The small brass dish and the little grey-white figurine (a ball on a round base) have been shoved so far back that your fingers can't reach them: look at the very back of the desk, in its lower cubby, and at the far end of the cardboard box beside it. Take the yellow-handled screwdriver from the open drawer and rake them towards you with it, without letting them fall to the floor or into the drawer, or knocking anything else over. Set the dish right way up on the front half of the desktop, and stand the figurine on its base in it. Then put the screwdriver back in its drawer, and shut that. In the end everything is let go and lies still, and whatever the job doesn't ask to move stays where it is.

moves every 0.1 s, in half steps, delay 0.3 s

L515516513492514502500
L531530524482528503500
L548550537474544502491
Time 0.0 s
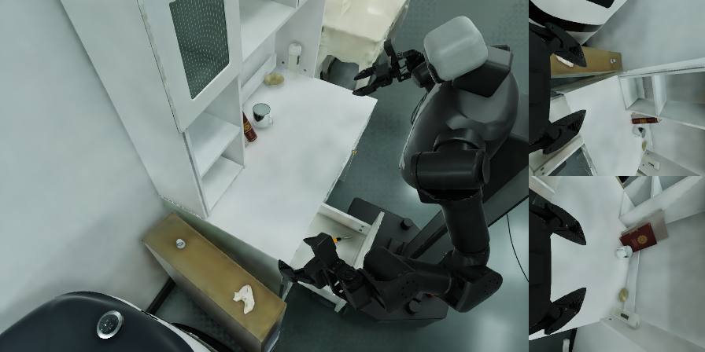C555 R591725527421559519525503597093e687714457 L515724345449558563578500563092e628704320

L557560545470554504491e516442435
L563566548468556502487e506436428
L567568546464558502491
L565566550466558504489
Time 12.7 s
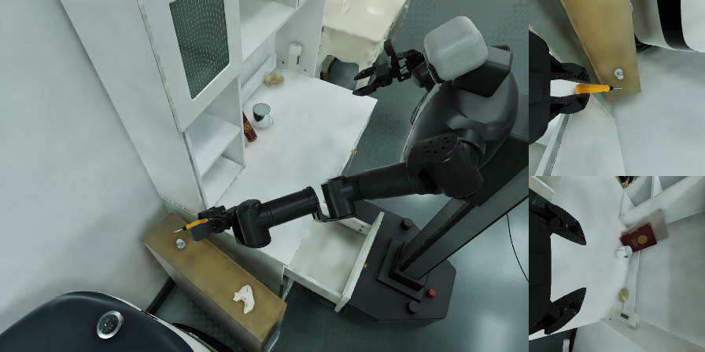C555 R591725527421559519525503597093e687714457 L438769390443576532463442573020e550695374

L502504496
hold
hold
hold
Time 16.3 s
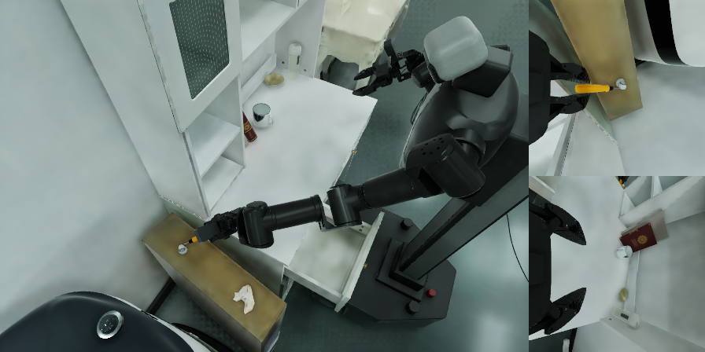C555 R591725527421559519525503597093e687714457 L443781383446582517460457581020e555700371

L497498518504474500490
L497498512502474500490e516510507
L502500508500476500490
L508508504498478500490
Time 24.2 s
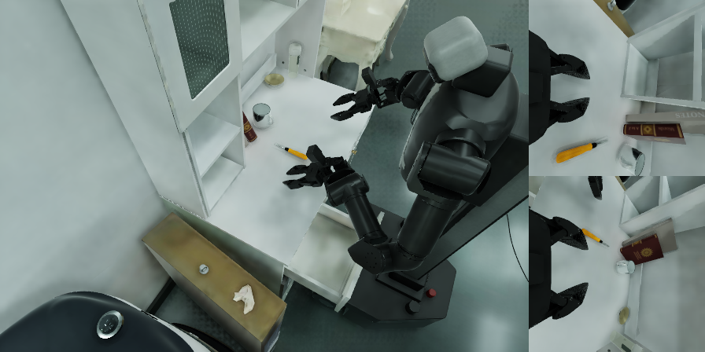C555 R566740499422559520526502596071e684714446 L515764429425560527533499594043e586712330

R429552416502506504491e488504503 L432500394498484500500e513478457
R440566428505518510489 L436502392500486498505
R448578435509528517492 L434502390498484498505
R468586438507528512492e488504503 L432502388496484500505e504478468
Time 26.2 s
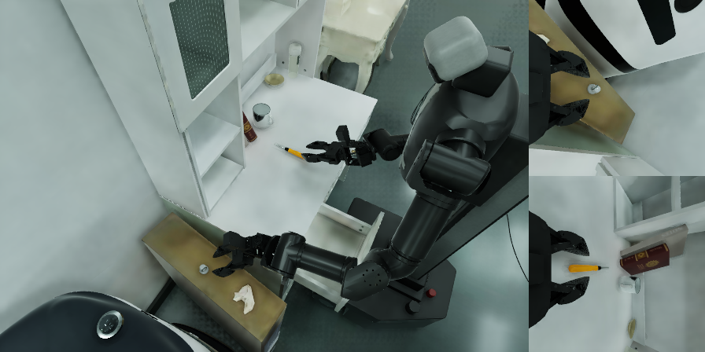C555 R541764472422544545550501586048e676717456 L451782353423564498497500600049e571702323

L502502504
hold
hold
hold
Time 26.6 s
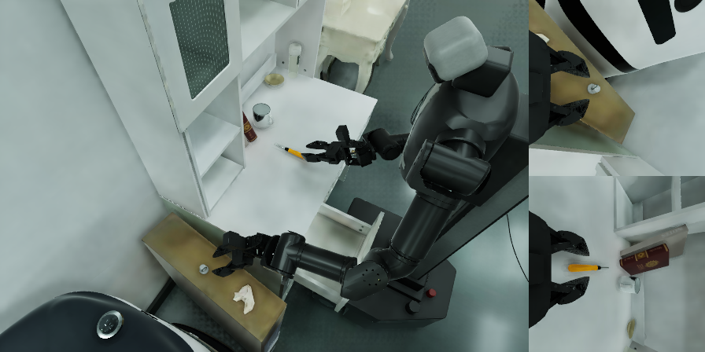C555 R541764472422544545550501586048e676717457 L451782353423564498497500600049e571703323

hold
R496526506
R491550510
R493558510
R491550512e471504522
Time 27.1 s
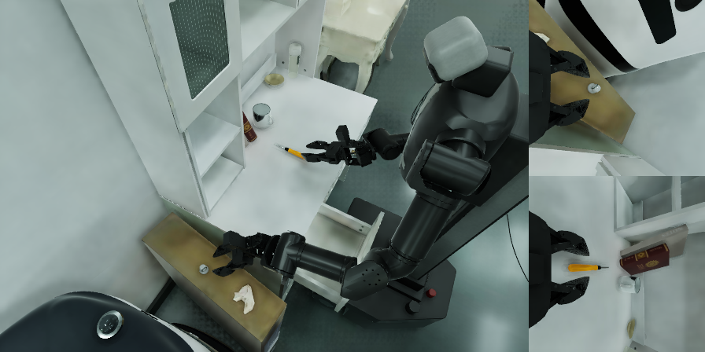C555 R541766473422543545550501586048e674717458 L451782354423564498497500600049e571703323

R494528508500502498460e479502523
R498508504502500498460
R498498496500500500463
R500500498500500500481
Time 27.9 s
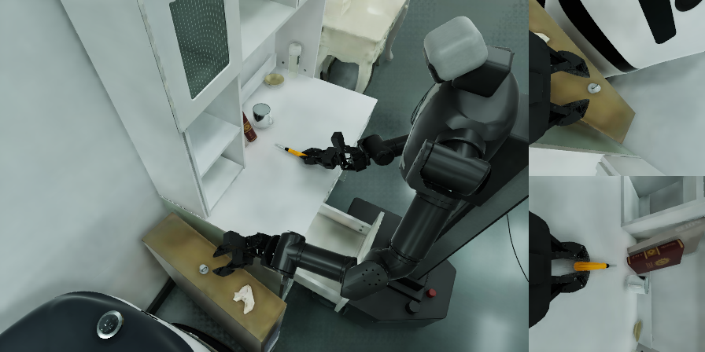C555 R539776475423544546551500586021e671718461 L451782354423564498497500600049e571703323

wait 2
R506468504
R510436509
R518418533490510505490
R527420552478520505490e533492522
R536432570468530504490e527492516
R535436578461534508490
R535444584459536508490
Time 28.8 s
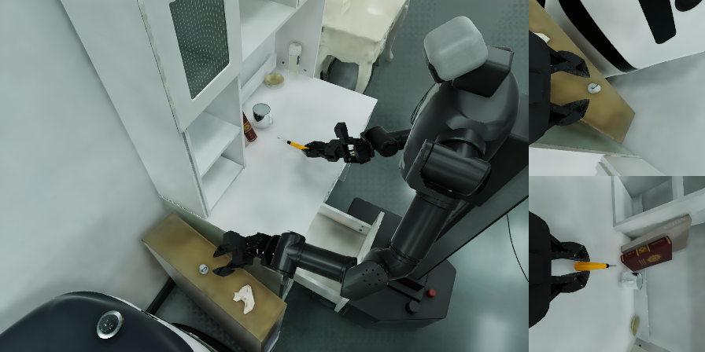C555 R543763479426548547557508582021e675717463 L451782354423564498497500600049e571703323

R533446588459538508490
R523448593461538508490
R512454597462538506490e464504528
R498456604462536506490e447504549
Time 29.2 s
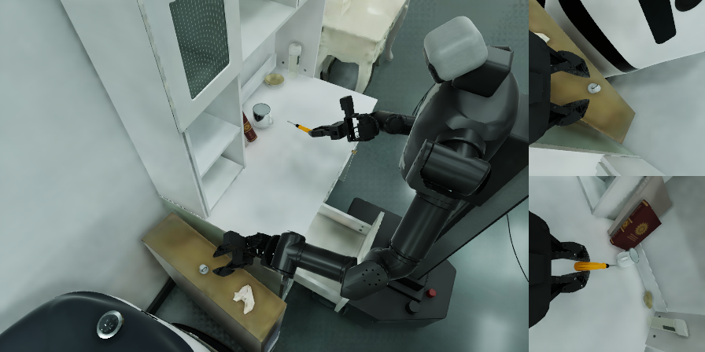C555 R550752494436560548574532559021e677717464 L451782354423564498497500600049e571703323

R485456611465534508490
R475462615465536508490
R467468612464534506490e412490559
R461470616466534506490e413478577
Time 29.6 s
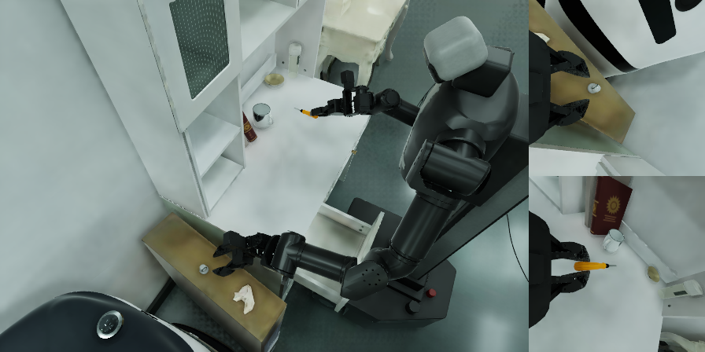C555 R551744513446572543584547526021e667717468 L451782354423564498497500600049e571703323

R461470622468532506490
R457476616472526506490
R455482616476524505490
R451492609482518503490e435442582
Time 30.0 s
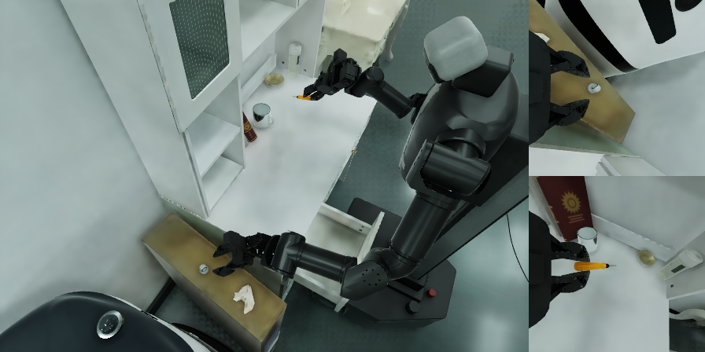C555 R545741532452580536585552496021e652715478 L451782354423564498497500600049e571703323

R447498609488514503490e445432585
R449508609496506500490
R444512601
R453510589
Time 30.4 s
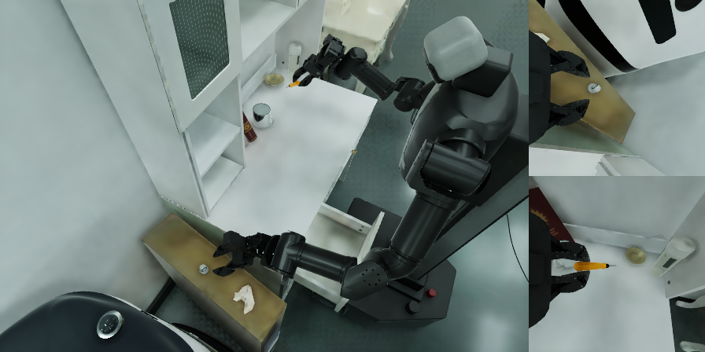C555 R534740557455584529581552473021e634703493 L451782354423564498497500600049e571703323

R461506576
R479502543
R495494516
R500498504
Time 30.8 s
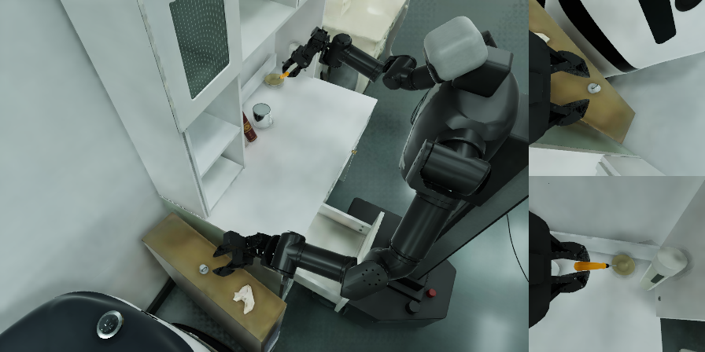C555 R525743573455585528581552473021e624690503 L451782354423564498497500600049e571703323

hold
R500496502
R500496504
hold
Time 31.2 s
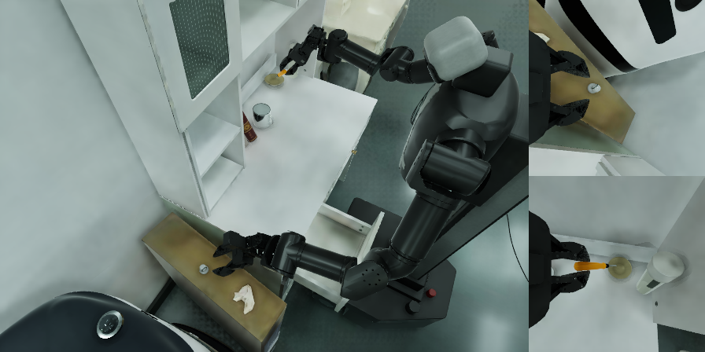C555 R523743576455585528581552473021e620684506 L451782354423564498497500600049e571703323

hold
hold
hold
R500526502500502502490
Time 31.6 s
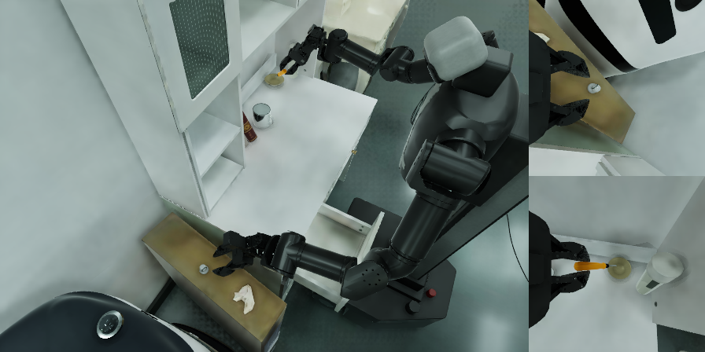C555 R523743577455585528581552473021e620683506 L451782354423564498497500600049e571703323

R500552506
R508558498
R507540490
R511520481
R520512471
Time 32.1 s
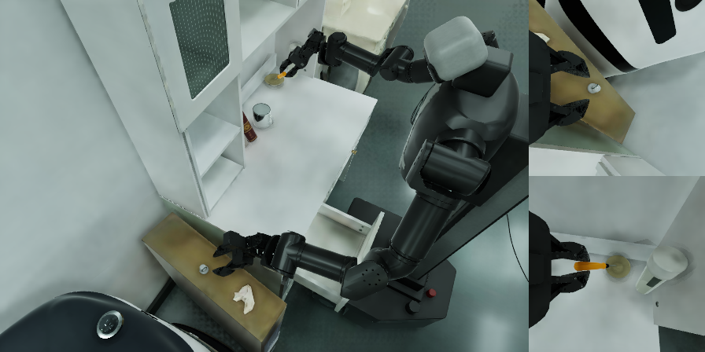C555 R523749578454584529580553472021e621684506 L451782354423564498497500600049e571703323

R524506465
R526504463498496500490
R539506448498482498490
R552504441500472494490
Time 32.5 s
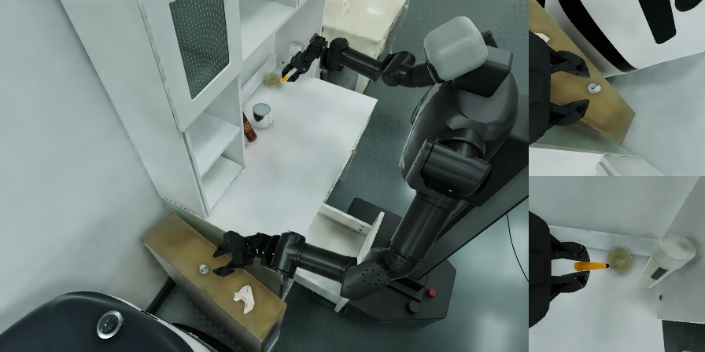C555 R527752574455584529580553473021e626690504 L451782354423564498497500600049e571703323

R559506443500474492490
R556504439500476494490
R558504437500478496490
R560504437500478496490
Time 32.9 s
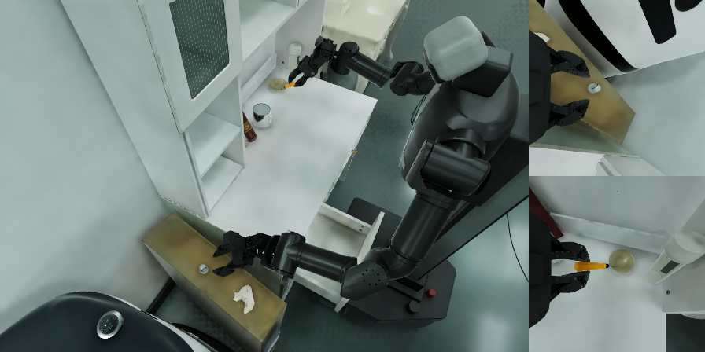C555 R534752563453586522585551484021e635698501 L451782354423564498497500600049e571703323

R558504439500480494490
R558504439502480494490
R556504437502478496490
R556504437500478496490
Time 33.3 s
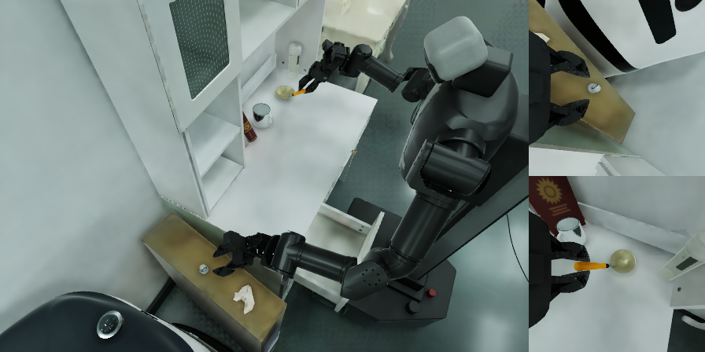C555 R546752549453587513588547501021e650704499 L451782354423564498497500600049e571703323

R554504435500480494490
R552504433502480494490e564498502
R548504431502478496490e564492506
R548506429502476494490
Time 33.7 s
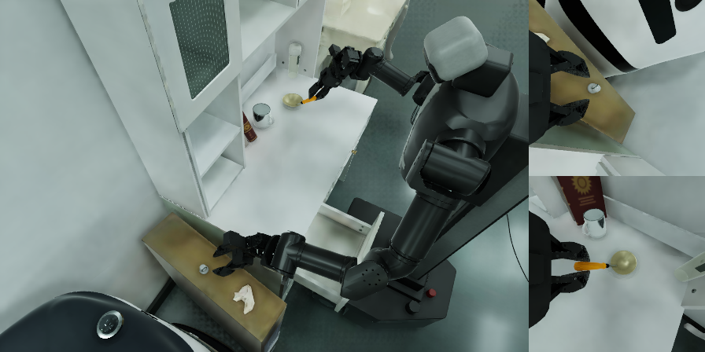C555 R556752537453588508588545514021e660707497 L451782354423564498497500600049e571703323

R543506422500474494490
R541504424500476494490
R539504424502476494490e547482511
R539504422502476496490e549476517
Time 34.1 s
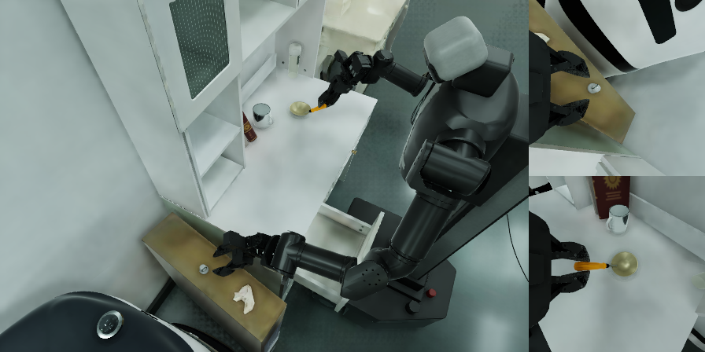C555 R565751523455589501586542530021e671706497 L451782354423564498497500600049e571703323

R539504420502476494490
R539504418502476494490
R534502426502476496490e531478514
R532502432502478496490e529474522
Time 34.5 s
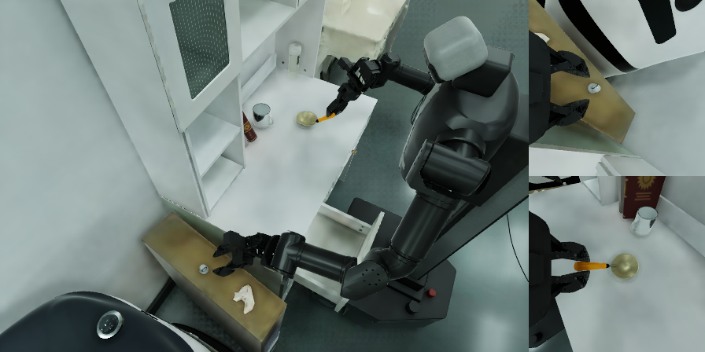C555 R573751505459591495580539546021e680703499 L451782354423564498497500600049e571703323

R520504461500488496490
R507504484
hold
hold
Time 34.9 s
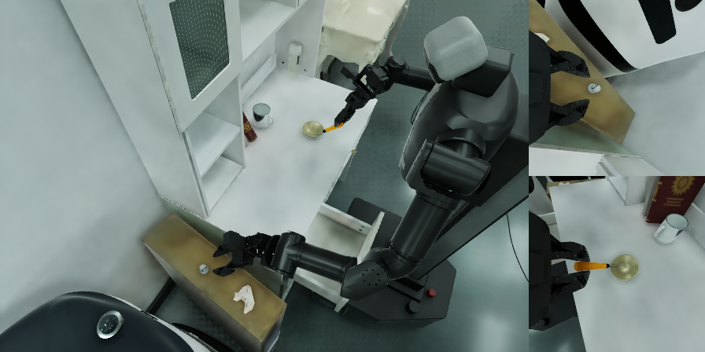C555 R578751494462592491573536557021e685700500 L451782354423564498497500600049e571703323

hold
R500470504
R497440510502500500490
R472450502517498511490e492480526
R453476487529498516490e489496509
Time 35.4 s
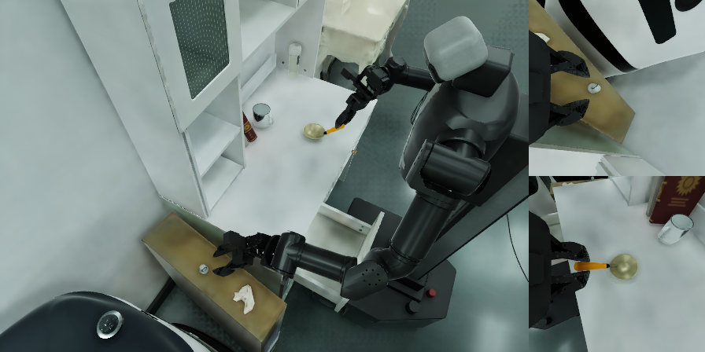C555 R579750492463592489574536557021e684699501 L451782354423564498497500600049e571703323

R443512455539492518490
R425532442547492525490
R422542425547490527490
R424544427547490525490
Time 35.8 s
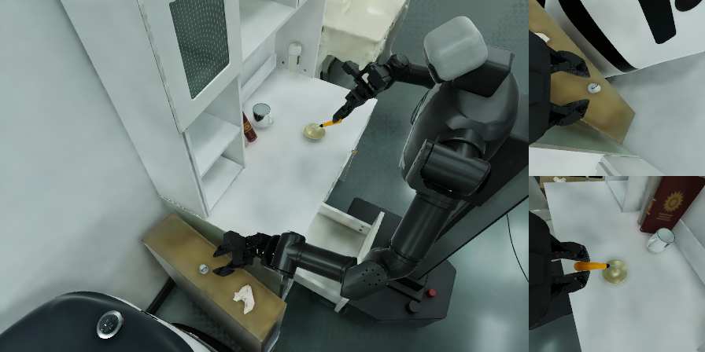C555 R570745493454588510570529565021e682700500 L451782354423564498497500600049e571703323

R424548427549492525490
R424548425549492525490
R430554432545492521490
R437562442539492516490
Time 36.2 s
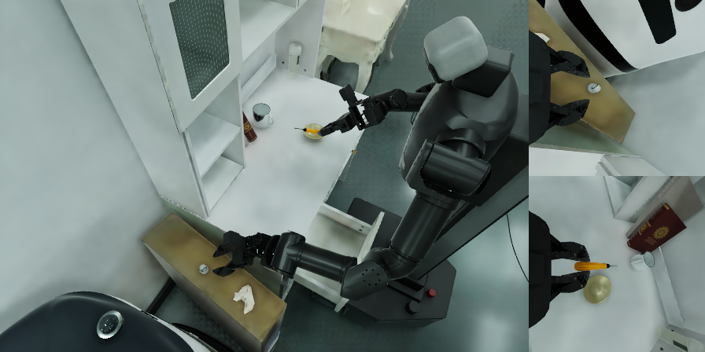C555 R555752484439571535563517576021e676710488 L451782354423564498497500600049e571703323

R456574471523496509490
R475588488508498502490e470512458
R488568505
R496550504
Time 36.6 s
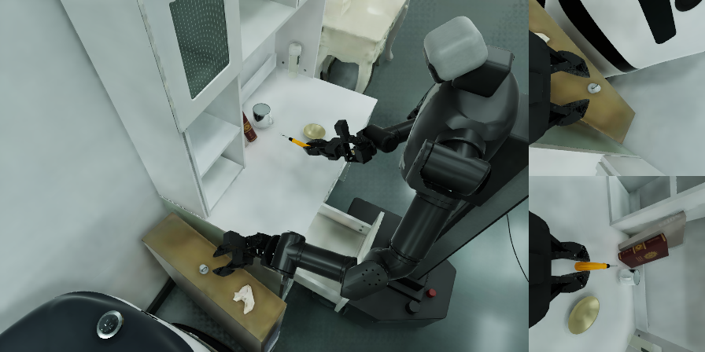C555 R541762474427547551558502581021e668716474 L451782354423564498497500600049e571703323

R498522504
R498504502
hold
hold
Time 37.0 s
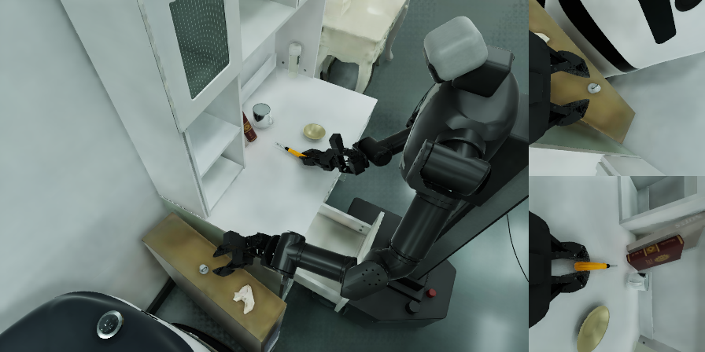C555 R539775474427545551557500582021e664718469 L451782354423564498497500600049e571703323

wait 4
R500500500500500500514 L484514499
L466528498
R502480498500500500517 L458536498
R506462494500500500510 L454538497
R520436503498500498505e524492537 L462534498
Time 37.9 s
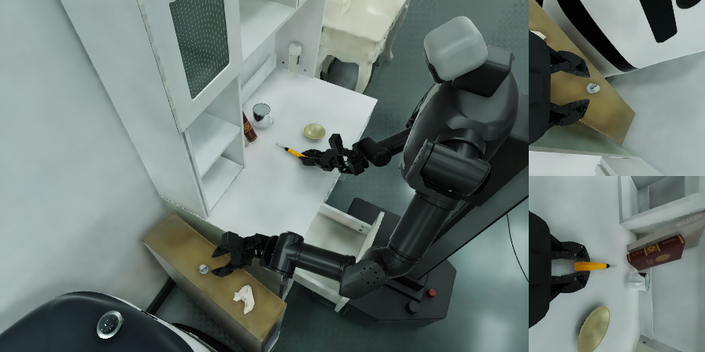C555 R539775474427545551558500582028e664717470 L448785353423564498497500600049e568703327

R533418510e535488546 L470528498
R541424545498496496500 L484516499500498498460
R554450573494494492500 L496504500500498498460
R562464602495496490500 L500500500500500500460
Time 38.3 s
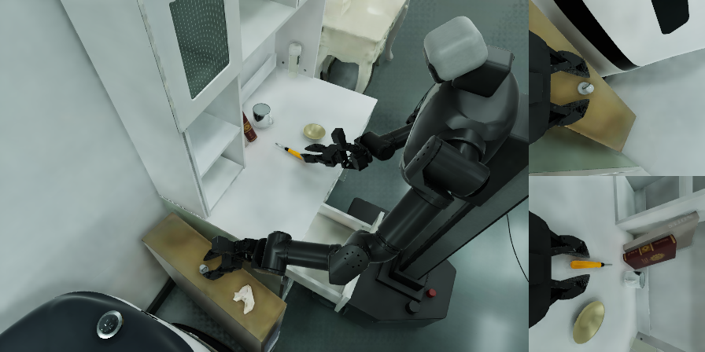C555 R542763474428546551558500582038e669715476 L440792353423564498497500600049e561703337

R562464602495496490500e568452566 L500502498500500500477
R564464606495496488500e569446560 L500502498500500500477
R564466606495498488500 L502502498498500500477
R564464610497496490500
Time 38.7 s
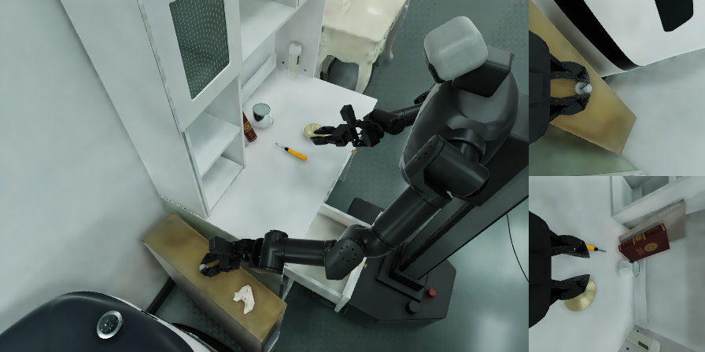C555 R552755489429553546555500584038e678709489 L439792353423564498497500600023e559702339

R564466606495496488500
R564466608495496488500
R562466606497496488500e549398551
R566468608497496486500e544394541
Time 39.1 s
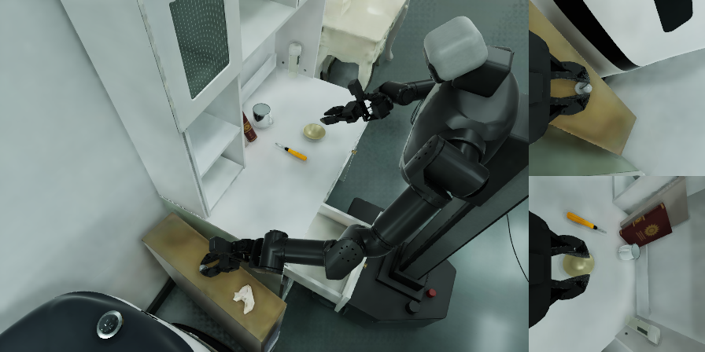C555 R565749510432562540552501586038e691694503 L439792353423564497497500600023e559702340

R566468606495496488500
R560474598499498488500
R553482579499498488500
R530492542498500494500
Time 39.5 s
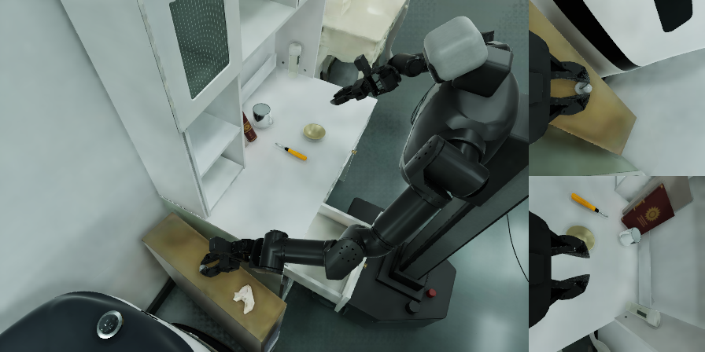C555 R578740533436570533548502588038e700673514 L439792353423564497497500600023e559702340

R509494519
R504504498
R504504498
R504504498
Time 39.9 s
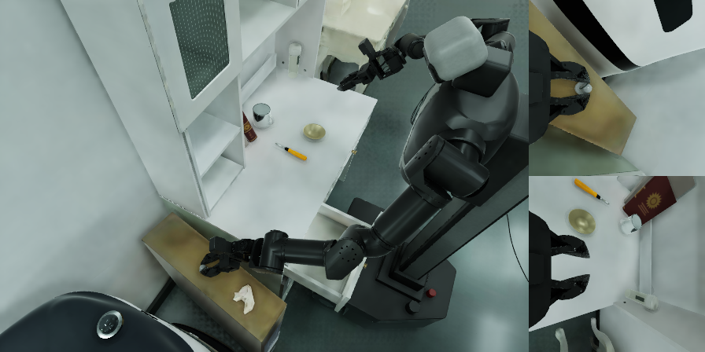C555 R584738543439572533548500588038e704664515 L439792353423564497497500600023e559702340

R502504498
hold
hold
hold
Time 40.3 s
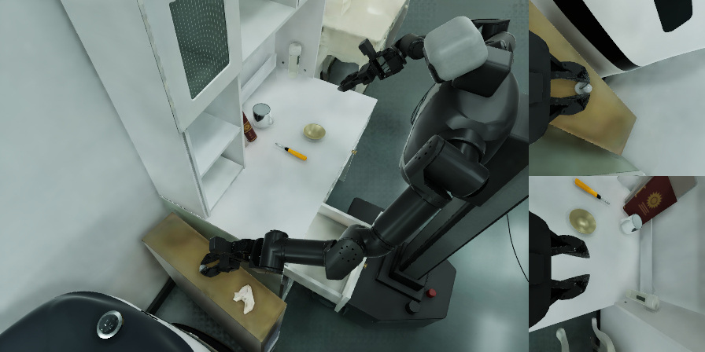C555 R585738543440573533548500588038e704665515 L439792353423564497497500600023e559702338

hold
L504472502
L510442503
L517406511
L531392524
L544392541
L547394545502504502490
L551408555502510502490
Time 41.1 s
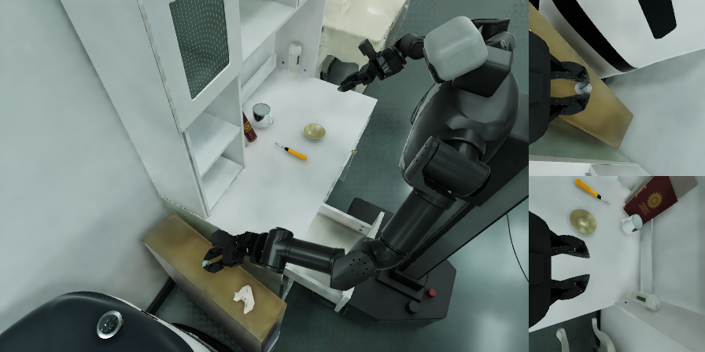C555 R585738543440573533548500588038e704664515 L444781355424565496496501600023e565702329

L552422561502512504490e537508480
L560448576502518504490e536516494
L563464588502522502490
L565478592500526502490
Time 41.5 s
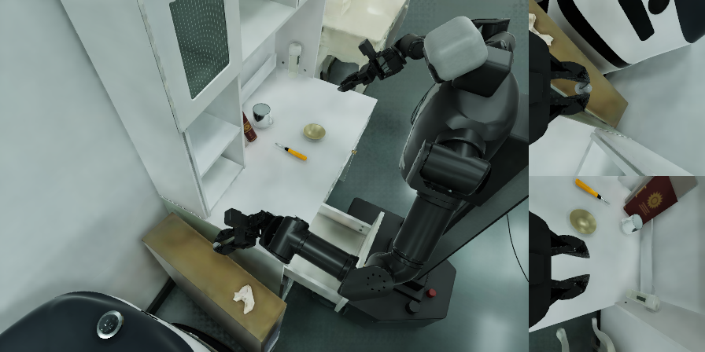C555 R585738543440573533548500588038e704664515 L456763365424565500500501600023e572700319

L566486600502528502490
L570492602500528500490
L570490602500528500490e513516515
L568488604502530502490e513518519
